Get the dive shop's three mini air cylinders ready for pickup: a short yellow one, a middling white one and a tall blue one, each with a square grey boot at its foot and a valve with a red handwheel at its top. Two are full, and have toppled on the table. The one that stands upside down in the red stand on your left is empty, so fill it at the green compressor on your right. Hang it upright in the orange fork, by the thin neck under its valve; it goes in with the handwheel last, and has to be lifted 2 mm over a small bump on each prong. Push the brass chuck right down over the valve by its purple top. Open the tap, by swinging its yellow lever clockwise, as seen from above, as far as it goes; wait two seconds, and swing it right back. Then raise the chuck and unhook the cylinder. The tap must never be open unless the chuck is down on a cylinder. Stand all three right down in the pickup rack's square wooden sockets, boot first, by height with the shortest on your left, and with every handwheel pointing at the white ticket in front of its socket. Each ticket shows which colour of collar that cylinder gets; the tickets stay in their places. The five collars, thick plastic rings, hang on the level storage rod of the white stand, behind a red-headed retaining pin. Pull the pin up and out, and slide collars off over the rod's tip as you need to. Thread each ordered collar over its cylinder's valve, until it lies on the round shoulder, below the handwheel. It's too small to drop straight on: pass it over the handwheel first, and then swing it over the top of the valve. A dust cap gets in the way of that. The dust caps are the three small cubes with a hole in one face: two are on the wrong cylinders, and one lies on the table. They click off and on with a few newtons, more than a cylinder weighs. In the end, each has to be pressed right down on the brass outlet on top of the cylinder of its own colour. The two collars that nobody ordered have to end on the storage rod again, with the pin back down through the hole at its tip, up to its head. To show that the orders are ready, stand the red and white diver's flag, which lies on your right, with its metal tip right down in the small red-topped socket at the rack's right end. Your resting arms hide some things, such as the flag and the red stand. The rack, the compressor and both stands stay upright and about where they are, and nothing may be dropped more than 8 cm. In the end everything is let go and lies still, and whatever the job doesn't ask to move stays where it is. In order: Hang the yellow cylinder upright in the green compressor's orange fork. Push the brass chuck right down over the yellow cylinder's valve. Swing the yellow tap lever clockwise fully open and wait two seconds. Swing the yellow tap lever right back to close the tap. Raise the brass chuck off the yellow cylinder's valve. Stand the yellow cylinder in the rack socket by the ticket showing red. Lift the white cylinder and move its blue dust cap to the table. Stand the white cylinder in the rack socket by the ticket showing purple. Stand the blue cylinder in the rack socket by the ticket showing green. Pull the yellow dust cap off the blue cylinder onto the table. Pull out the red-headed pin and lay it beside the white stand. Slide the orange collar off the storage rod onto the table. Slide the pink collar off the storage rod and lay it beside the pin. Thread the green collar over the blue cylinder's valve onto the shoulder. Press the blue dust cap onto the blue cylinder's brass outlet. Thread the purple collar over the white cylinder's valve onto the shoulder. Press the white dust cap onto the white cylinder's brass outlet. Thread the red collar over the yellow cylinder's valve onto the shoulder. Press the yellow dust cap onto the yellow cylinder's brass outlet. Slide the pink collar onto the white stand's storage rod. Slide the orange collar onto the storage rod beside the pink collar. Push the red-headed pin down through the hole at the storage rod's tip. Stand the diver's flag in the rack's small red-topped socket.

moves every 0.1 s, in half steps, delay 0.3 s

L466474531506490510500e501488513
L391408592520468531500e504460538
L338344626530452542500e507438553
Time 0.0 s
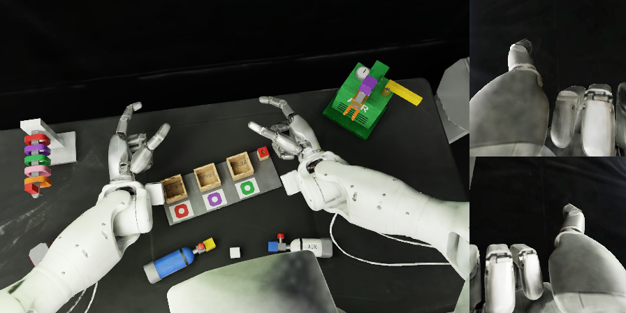C571 R511721350405498530476443422095e605678272 L454716348568493573436543564097e407676237

L368354593526460532500e507446543
L445432535511484513500e502474517
L492488506
hold
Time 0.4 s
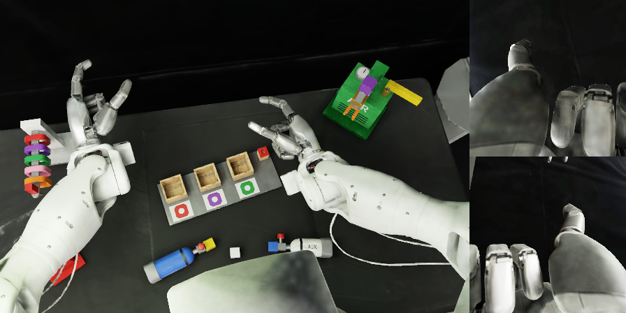C571 R511721350405498530477443422095e605678272 L429692366549494587415517549097e408671242

hold
hold
hold
L508498502500502502500e500496502
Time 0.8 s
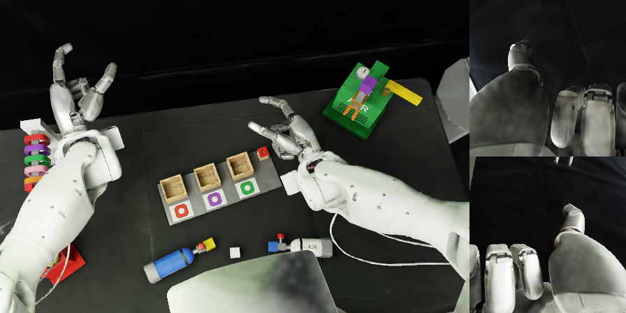C571 R511721350405498530477443422095e605678272 L428691367548493587414516548097e408668244

L527492506496506507500e500484508
L551486509491514512500e501466515
L567482511485518519500e501450521
L570484508482520525500e503438521
L563486502480518532500e503426521
L546490494479514538500e507416516
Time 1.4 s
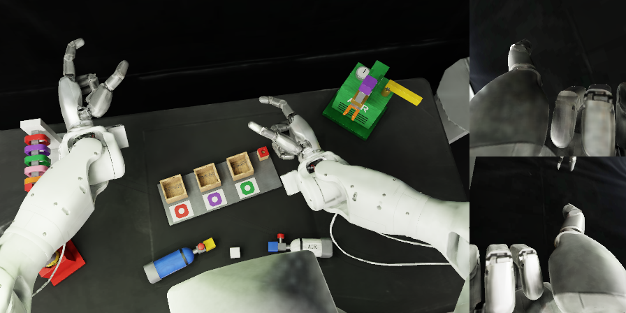C571 R511721350405498530477443422095e605678272 L438689369556504583418512555097e408661247

L521494488479508540500e506412510
L491496486478502544500e508410502
L463494481480496545500e510410494
L444492477483492541500e509416488
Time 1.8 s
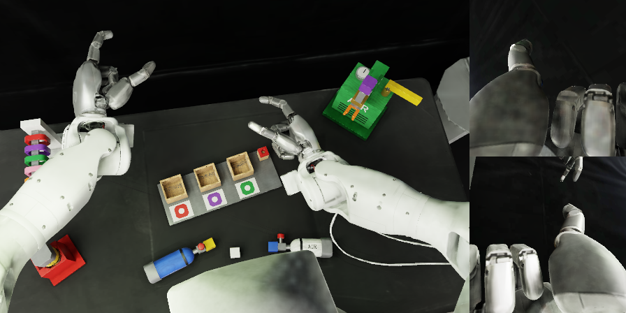C571 R511721350405498530477443422095e605678272 L448688367559533573422501563097e409645250

L432486476485488538500e508428483
L431484478489486532500e506440481
L443484481493488523500e505456485
L464488488495494513500e504474491
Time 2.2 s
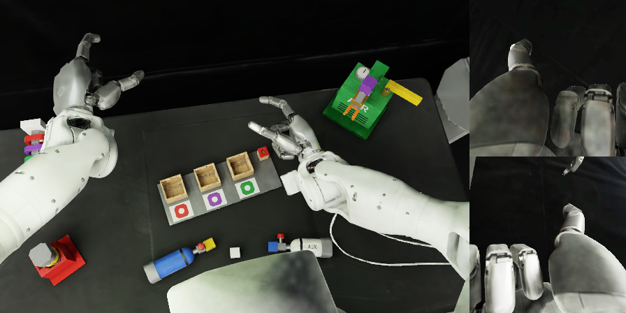C571 R511721350405498530477443422095e605678272 L436686363541559570421485559097e411628248

L486494497e501490496
hold
hold
hold
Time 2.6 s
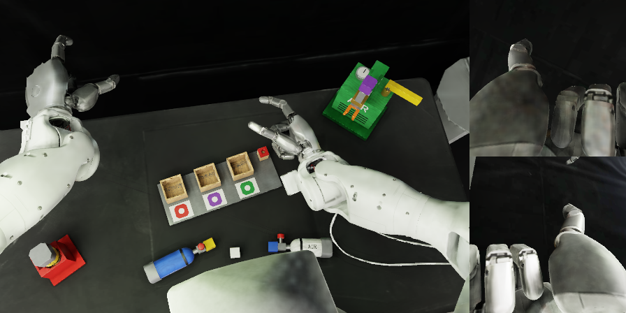C571 R511721350405498530477443422095e605678272 L428684360530566569420478556097e412621246

hold
L510514492496502501500e503498503
L531550472484508509500e516490510
L548596443468516522500e532480520
L547630408456522531500e550470526
L525644372446522539500e563462529
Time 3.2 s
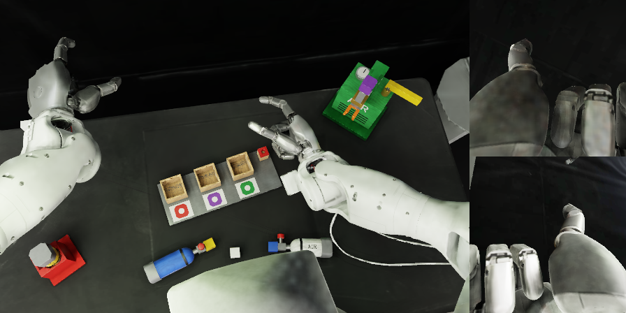C571 R511721350405498530477443422095e605678272 L431689357530571564422479559097e414619247

L485638341438520548500e572458526
L440616320437514553500e579458522
L401578312440508556500e584460517
L377534317444502557500e584462511
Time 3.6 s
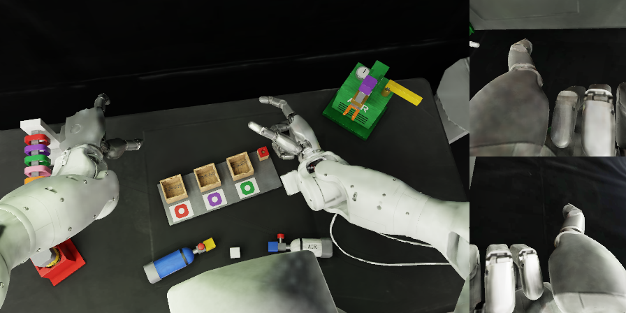C571 R511721350405498530477443422095e605678272 L436719330513596526438487577097e426613252

L373496334453496553500e579468505
L386470360463494545500e567476501
L413462394474492535500e551482499
L450472442485494521500e529490498
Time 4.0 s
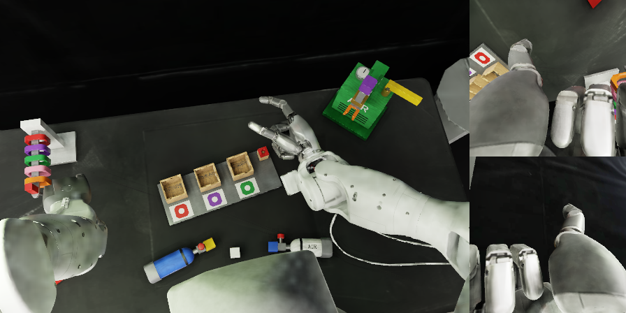C571 R511721350405498530477443422095e605678272 L411728291473595485443496582097e442605254

L482488480494498507500e511496498
L497498497
hold
hold
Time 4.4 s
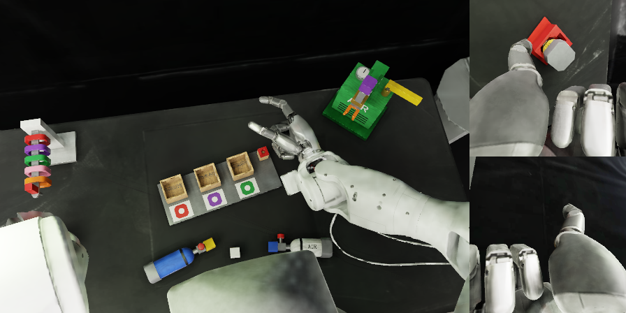C571 R511721350405498530477443422095e605678272 L399723277458586472440497580097e450602254

hold
L498508498500500500482
L495516495500500500482
L495518497500498500478
L495518497502498500486
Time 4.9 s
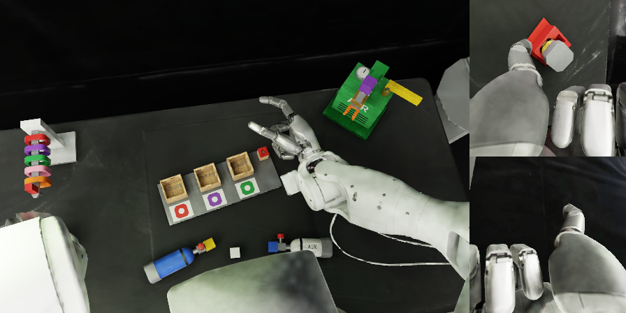C571 R511721350405498530477443422095e605678272 L399723277458586472440497580086e450603255

L495520495502500500491e478516507
L495524495e478518507
L497520497
L497514497
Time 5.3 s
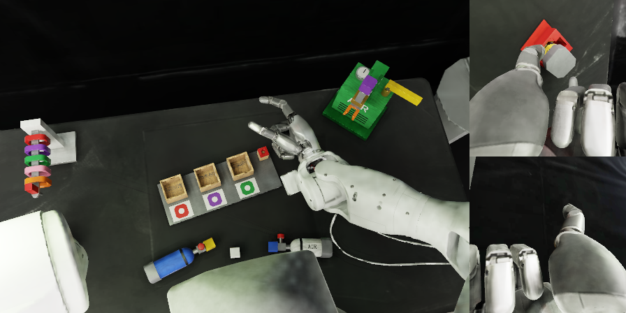C571 R511721350405498530477443422095e605678272 L398727276458586472440497580062e448606257

L498506500500500500460
L498502500500500500460
L500500500500500500464
L500500500500500500464
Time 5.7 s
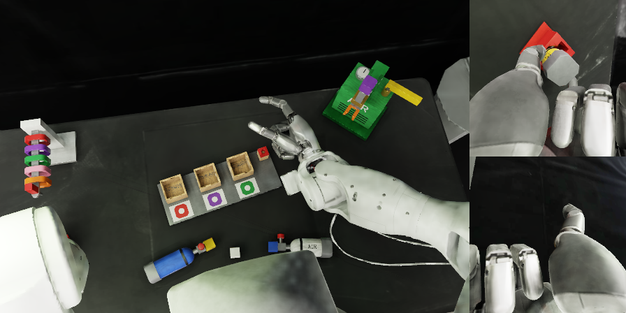C571 R511721350405498530477443422095e605678272 L397731275458587472440497580039e445608258

L500500500500500500464
L500490500
L500480502
L500476502
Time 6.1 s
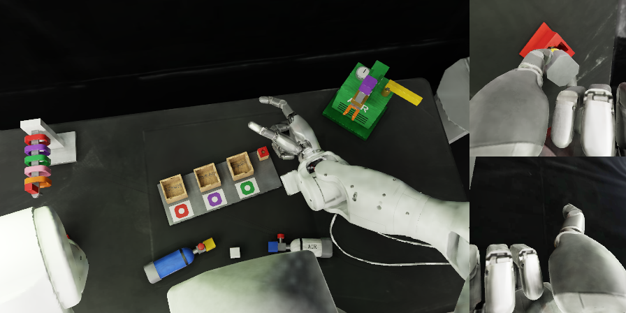C571 R511721350405498530477443422095e605678272 L397731275458587472440497580039e445608258

L500476500
L500476500
L502476502
L500476502
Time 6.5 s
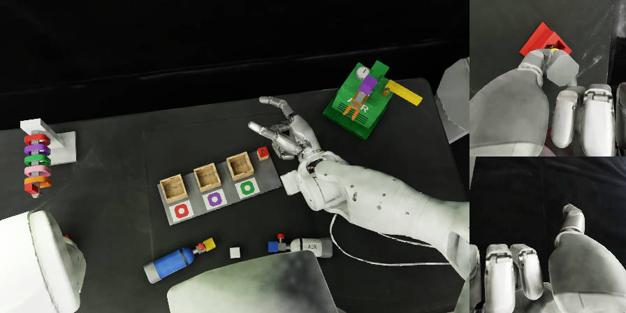C571 R511721350405498530477443422095e605678272 L397726275459587472439497579039e446604255

L500476500
L500476500
L500476500
L500476500
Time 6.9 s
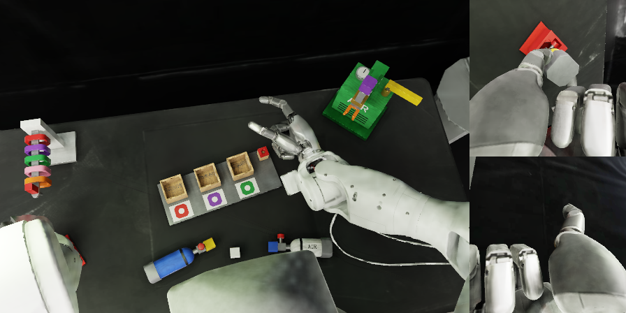C571 R511721350405498530477443422095e605678272 L398721275459587472439497580039e448600252

L500476500e497478479
L502476500498498498490e492478474
L504476501497498495490
L507478504493496486490
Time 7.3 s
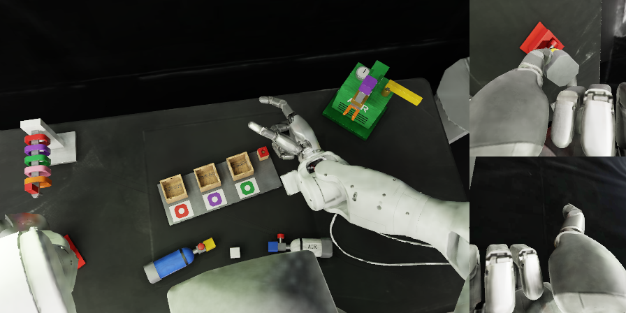C571 R511721350405498530477443422095e605678272 L398715275459587471439497579039e448596248

L511480505488492479490
L514480503489490477490
L514482503489490475490
L507490504493494486490
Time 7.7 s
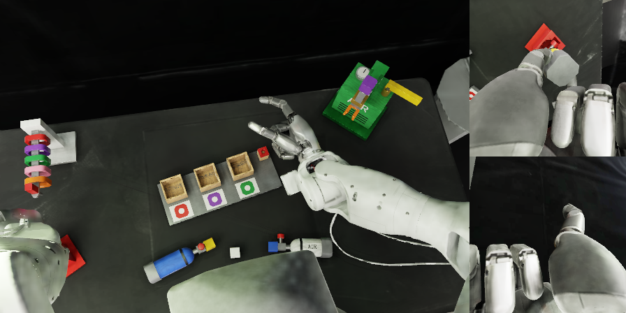C571 R511721350405498530477443422095e605678272 L399711276468588465437508577039e447592243

hold
hold
hold
hold
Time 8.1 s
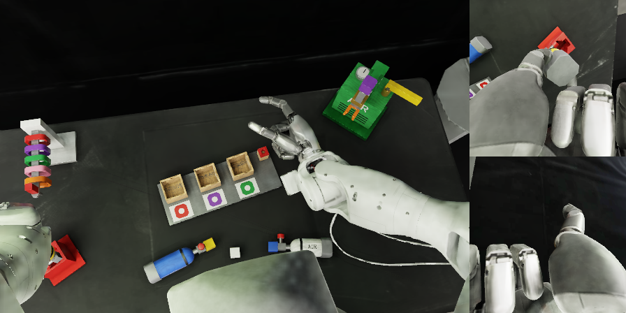C571 R511721350405498530477443422095e605678272 L401709276479589459435518574039e443591240

L524520493494498488490e487506503
L585564478484490460490e454526514
L653592465473482428490e421548521
L689580463469476411490e409562521
L674544472474476416490e417562512
L614514485484484445490e446542504
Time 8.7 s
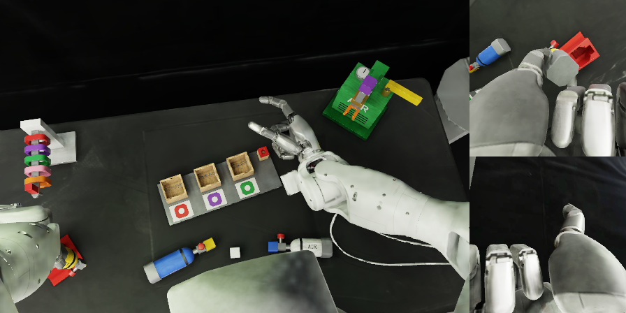C571 R511721350405498530477443422095e605678272 L419721272508585449439545565039e436595242

L544502496495492478490e478518499
L508500502
L502500502
hold
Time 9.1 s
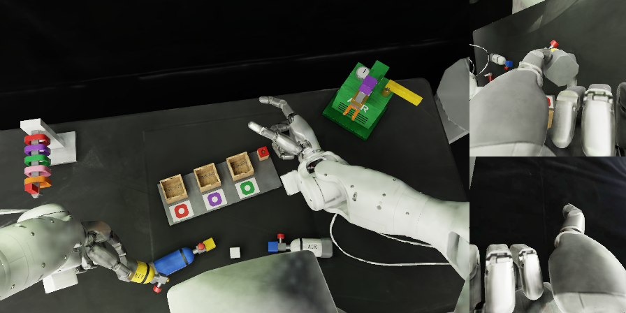C571 R511721350405498530477443422095e605678272 L444726268547567442457575551039e424604244

hold
L518500500498498491490e493508503
L565502504492492470490e477532509
L617496516486480442490e456564515
L644474532482468418490e440590513
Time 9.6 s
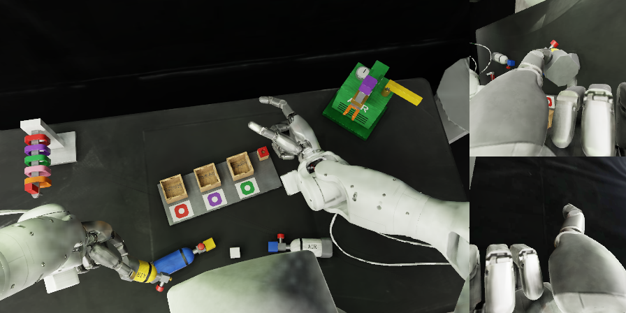C571 R511721350405498530477443422095e605678272 L448726269553563442461578549039e420609245

L637444555481458403490e434606502
L601418580484450400490e435610489
L544408596489446405490e442604475
L491414596492446418490e452588467
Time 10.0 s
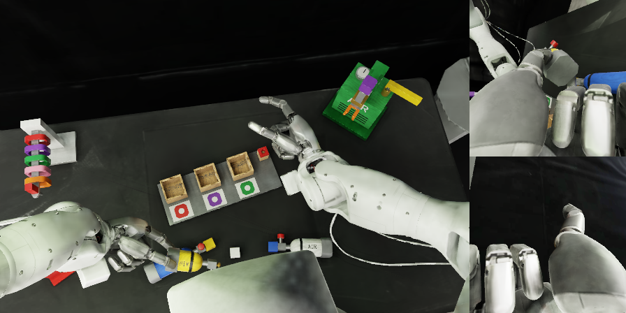C571 R511721350405498530477443422095e605678272 L476718278590509457507594534039e411625245

L458434577496454438490e465566465
L461462547498470463490e479538477
L482486518499488485490e492514490
L497496503
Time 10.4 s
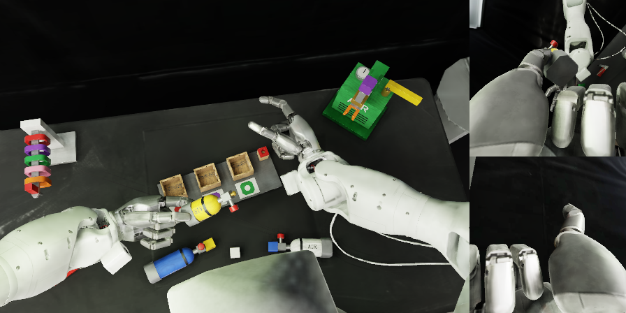C571 R511721350405498530477443422095e605678272 L474702296590458491543582539039e402640241

hold
hold
hold
R496494489503496503500e504506493
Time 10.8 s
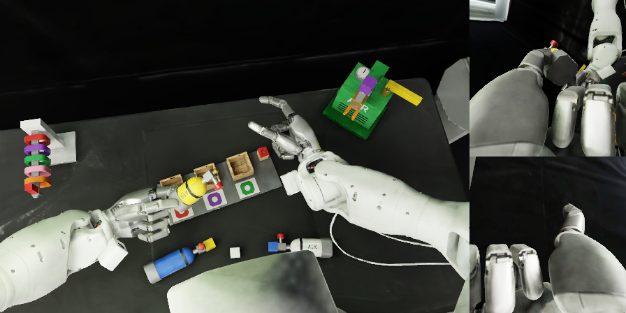C571 R511721350405498530477443422095e606679271 L473701297589454494544580540039e400643239

R489480459510488512500e515520477
R488464426518478520500e527534455
R498452407526474522500e534536440
R509448404528476521500e537530437
R515454417525480516500e531520445
R512472445516486510500e520510466
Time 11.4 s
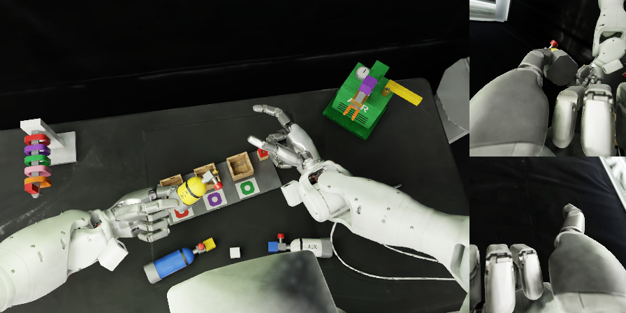C571 R509712333403481511499455411095e611684263 L473701297589454494544580540039e400643239

R507490479505494503500e507504485
R503498497
hold
hold
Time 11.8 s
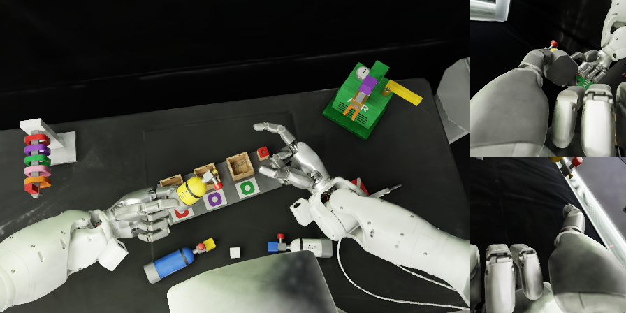C571 R511707323403474501508464407095e615687256 L473701297589454494544580540039e400643239

hold
R486498491501498504500e492512498
R453494465502490511500e474538488
R420486437501484521500e453568471
R406480424500484527500e433588450
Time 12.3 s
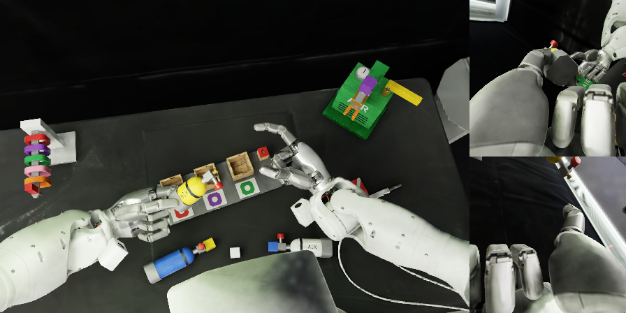C571 R510707323404473501509464407095e613690254 L473701297589454494544580540039e400643239

R416476426497490530500e422592427
R440478439496500528500e420584410
R462486459495506523500e425566405
R481494477495508515500e438544418
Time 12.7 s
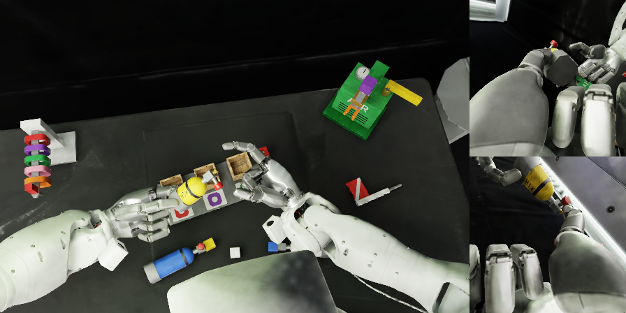C571 R493703308410456491525468409095e602704245 L473701297589454494544580540039e400643239

R494500488496508507500e461522446
Re486508480
hold
hold
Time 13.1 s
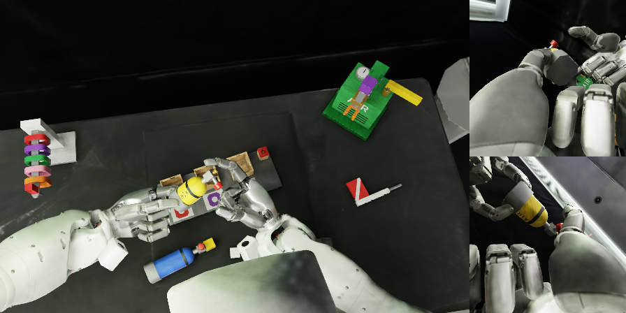C571 R487701302416446496524468408095e590714230 L473701297589454494544580540039e400643239

hold
hold
R492494500500500500483
R484490500500500500483
R482488500500500500478
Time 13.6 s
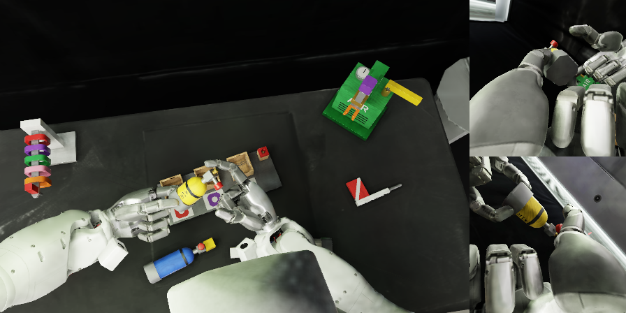C571 R487701302416446497524468408090e588715228 L473701297589454494544580540039e400643239

R482488500500500500485
R479488501500500500490e476508490
R477486501e472508488
R482490500
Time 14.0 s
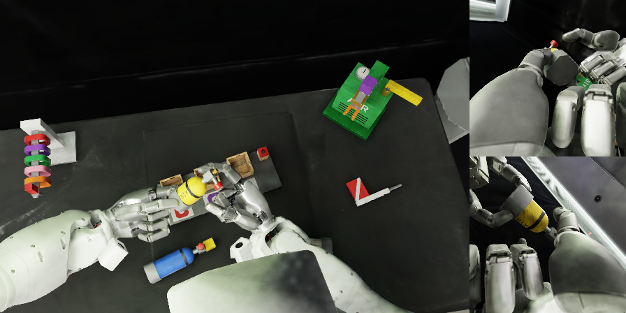C571 R484699302416446497524468408062e586716228 L473701297589454494544580540039e400643239

R488492499
R494496499500500500460
R498500500500500500460
R500502500500500500464
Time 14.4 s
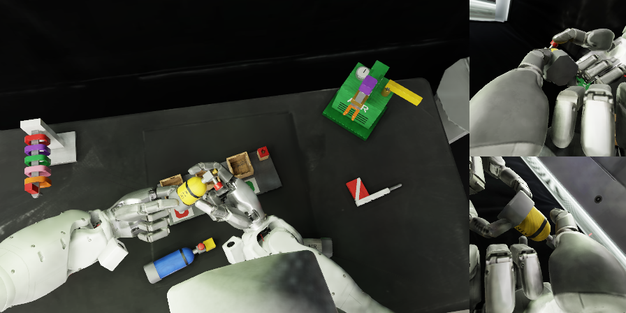C571 R480696302416446497524468408059e582717228 L473701297589454494544580540039e400643239

R500500500500500500464
R500500500500500500464
hold
hold
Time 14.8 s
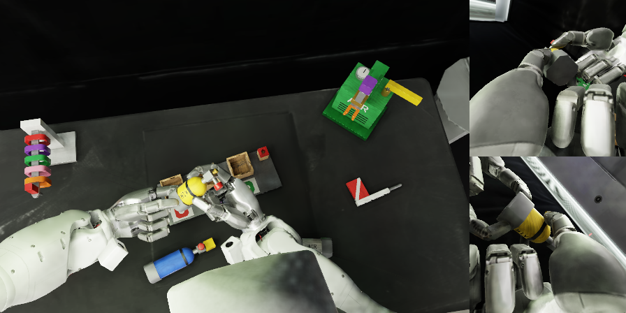C571 R480696302416445497524468408039e582717228 L473701297589454494544580540039e400643239

hold
hold
L500500500500500500523
L500500500500500500523
L500500500500500500520
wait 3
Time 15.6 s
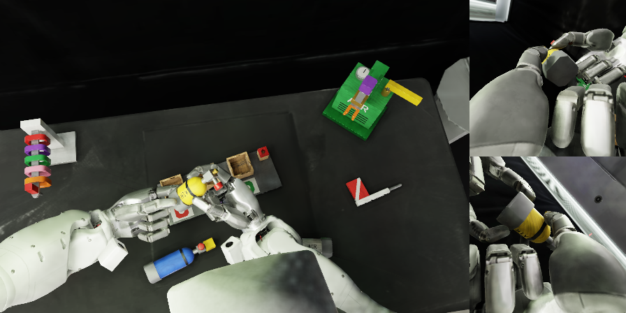C571 R480696302416445497524468408039e582717228 L473701297588454493545580540056e400643239

hold
L490506500
L481510502
L477512501
L479512501e487520483
L487506501e486520478
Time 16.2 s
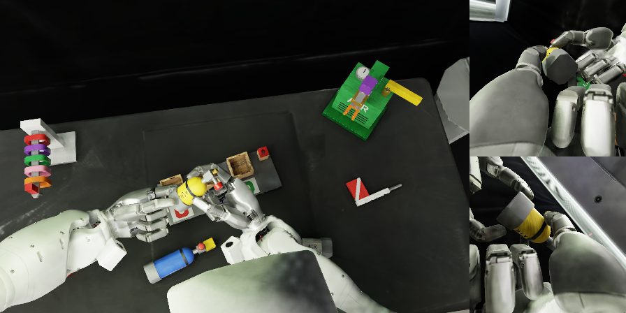C571 R480696302416445497524468408039e582717228 L471702297589454493544580540056e400644239

L486506499
L485508501
L485506501
L487502501
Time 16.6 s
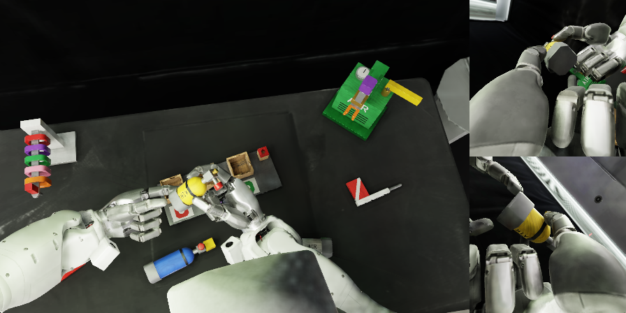C571 R480696302416445497524468408039e582717228 L468704298589454493544580540056e399647237

L485500501e491510486
L486500499e491510484
L488502499
L487492501
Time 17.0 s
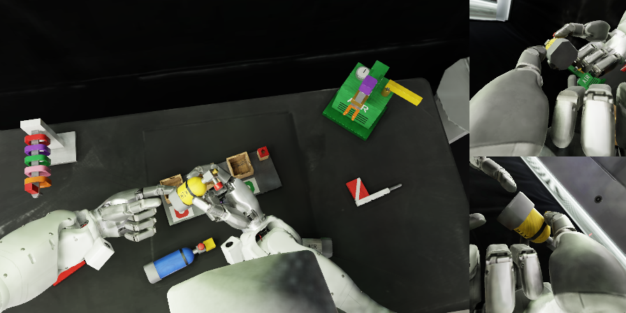C571 R480696302416445497524468408039e582717228 L465704298589454493544580540056e398648236

L485484501
L483482502
L484482500
L490488500
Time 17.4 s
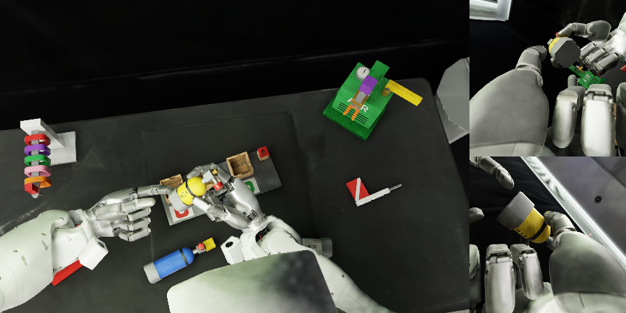C571 R480696302416445497524468408039e582717228 L462703298589454493544580540056e397648233

L496496499
hold
hold
R505504507501502496490e500500498
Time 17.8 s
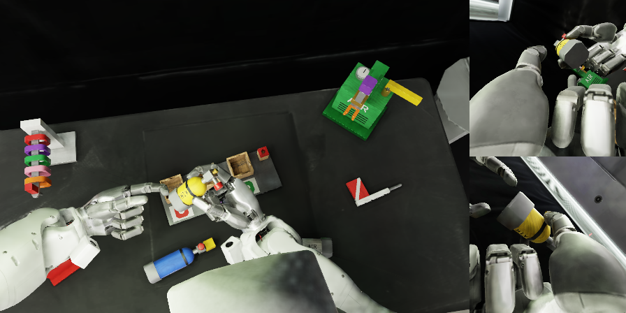C571 R480696302416445497524468408039e582717227 L460701298589454494544580540056e396647232

R521512527503512488490e503500488
R545524553503524476490e503502478
R573540576504534466490e505500468
R605554591503544458490e507500461
R636564596499552451490e508498457
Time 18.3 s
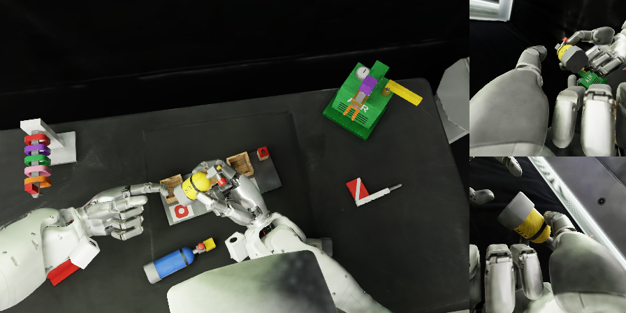C571 R485699308411454504512468406039e582717225 L460701298589454494544580540056e396647232

R664568592495558448490e509496453
R683568578493558449490e508496455
R690560557492556453490e508494457
R676548538493550457490e506494462
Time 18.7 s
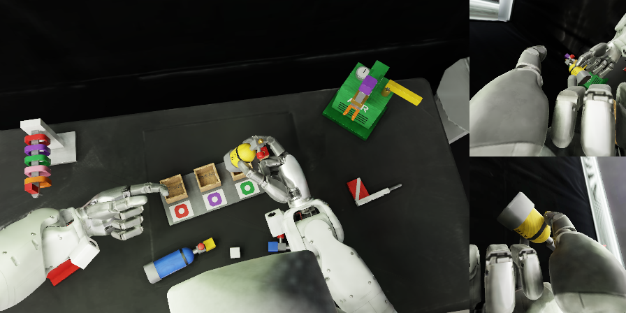C571 R514712328409488539465472410039e584717216 L460701298589454494545580540056e396647232

R641532519493538468490e504494472
R585516507496522483490e504496482
R531506501499508494490e501498494
R506500501
